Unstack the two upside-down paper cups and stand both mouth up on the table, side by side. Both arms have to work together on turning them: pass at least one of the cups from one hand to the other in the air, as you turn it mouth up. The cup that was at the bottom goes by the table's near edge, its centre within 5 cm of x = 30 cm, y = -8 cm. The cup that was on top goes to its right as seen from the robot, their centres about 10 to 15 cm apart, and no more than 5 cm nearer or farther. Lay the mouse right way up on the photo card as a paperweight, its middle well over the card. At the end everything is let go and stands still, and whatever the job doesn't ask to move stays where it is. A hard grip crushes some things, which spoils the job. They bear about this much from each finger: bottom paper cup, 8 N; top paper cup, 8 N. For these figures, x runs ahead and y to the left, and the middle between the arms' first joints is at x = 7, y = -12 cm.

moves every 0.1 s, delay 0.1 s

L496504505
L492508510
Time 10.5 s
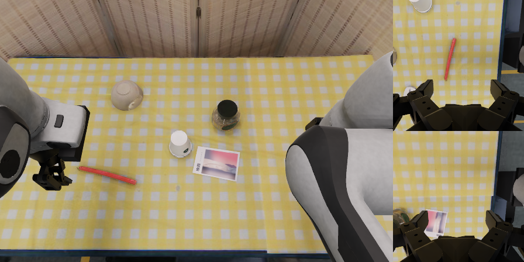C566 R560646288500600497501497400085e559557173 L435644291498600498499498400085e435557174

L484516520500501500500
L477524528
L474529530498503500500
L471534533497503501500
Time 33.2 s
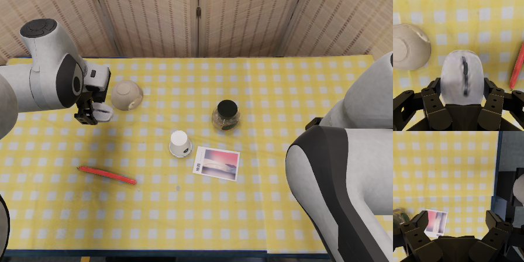C566 R560646288500600497501497400085e559557173 L426689342500600496496496400059e435560247

L544489481504500500490
L536489484504500500490
L538489483504500500490
L539489483504499500490
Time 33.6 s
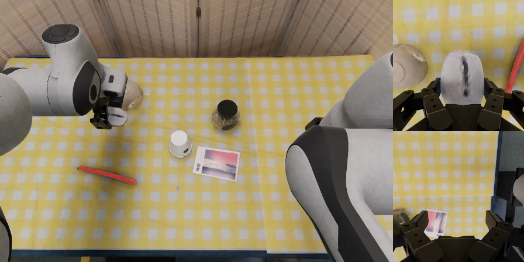C566 R560646288500600497501497400085e559557173 L436689339499600496495496400059e437558244

L544490481504499500490
L536490484504499499490
L538490483504500499490
L538490482504500499490
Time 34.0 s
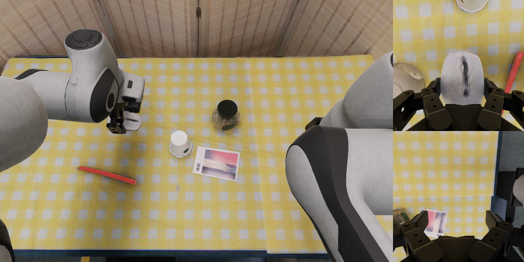C566 R560646288500600497501497400085e559557173 L449689335499600496493496400059e439557242

L543490481504499499490
L535490484504499499490
L537490483504499499490
L538490483504499500490
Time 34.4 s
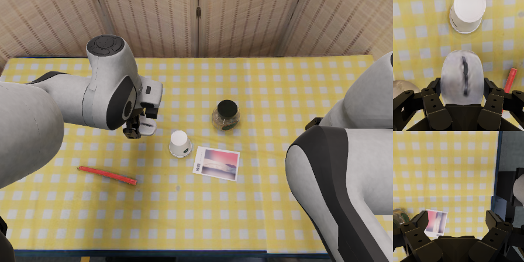C566 R560646288500600497501497400085e559557173 L460689331499600496492496400059e442557240

L542490481504500500490
L534490484504499499490
L536490484504500499490
L536491483504499499490
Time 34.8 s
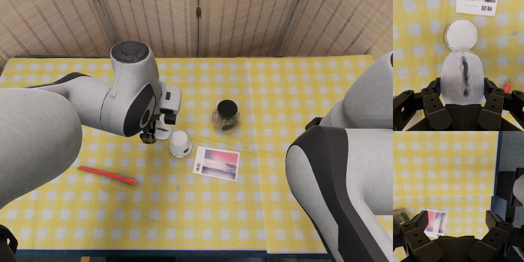C566 R560646288500600497501497400085e559557173 L472688328498600496490496401059e444556239

L541491482504499499490
L533491484504499499490
L535491484504500499490
L537491484504500499490
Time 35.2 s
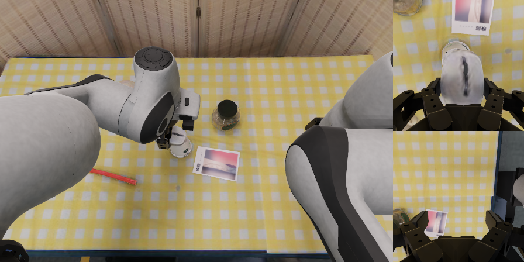C566 R560646288500600497501497400085e559557173 L483688324498600496489496401059e446556238

L541491483504500499490
L534491486504499499490
L536492486503499499490
L538492487503499498490
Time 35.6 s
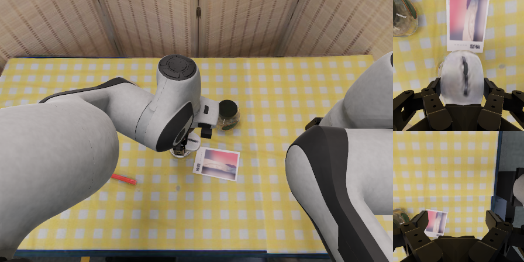C566 R560646288500600497501497400085e559557173 L493688319498600497487497401059e449556237

L543492487503500498490
L536492491503499499490
L539496491503499499490
L541500492
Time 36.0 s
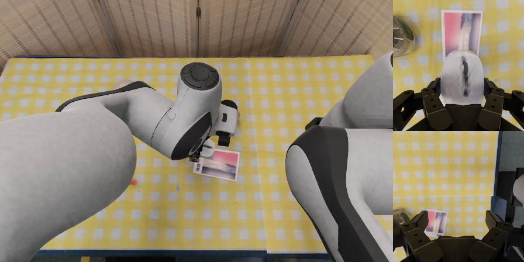C566 R560646288500600497501497400085e559557173 L502687315498600498486498401059e451556236

L542503492502500499490
L538518494
L532531497
L523535500
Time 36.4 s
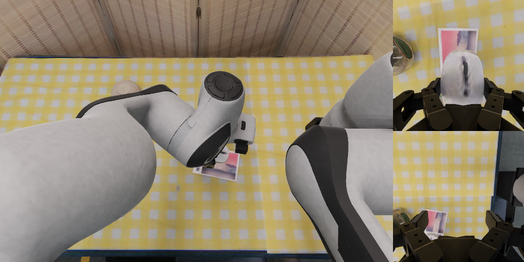C566 R560646288500600497501497400085e559557173 L513690311498600499484499401059e454558238

L516543503
L511544505
L509541506501498498490
L507534507501498498490
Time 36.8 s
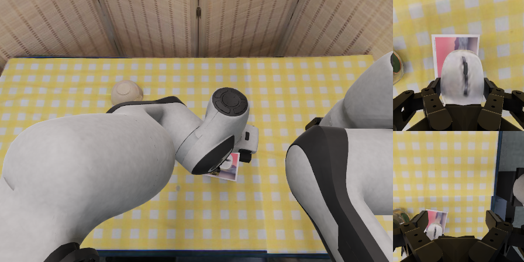C566 R560646288500600497501497400085e559557173 L515703310498600498484498401059e458562245

L506527508502498499490
L506521509503498499490
L506517508503498499490
L507514507503498499490
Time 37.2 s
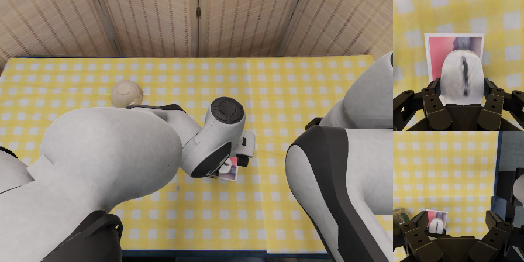C566 R560646288500600497501497400085e559557173 L515710310498600497484497401059e460566250

L506511507503498499490
L506510507503498499490
L506508508503498499490
L506508508503498499490
